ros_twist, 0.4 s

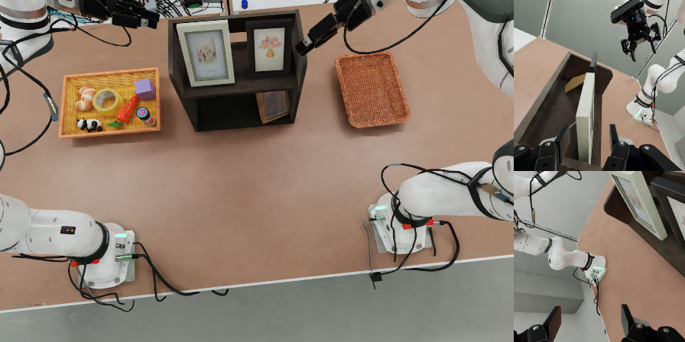R 352 -166 494, -30 83 -48, 50 -29 -82, 70. L 515 202 469, -17 -92 -36, -90 0 43, 48. Camera -145 -13 1113, 30 -2 -95, -11 -99 -1

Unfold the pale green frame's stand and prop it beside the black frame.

right_twist: {linear: {x: 0.000, y: 0.001, z: 0.000}, angular: {x: 0.00, y: 0.00, z: 0.00}}
right_gripper: {position: 0.069}
left_twist: {linear: {x: -0.001, y: 0.001, z: -0.001}, angular: {x: 0.00, y: 0.00, z: 0.00}}
left_gripper: {position: 0.047}
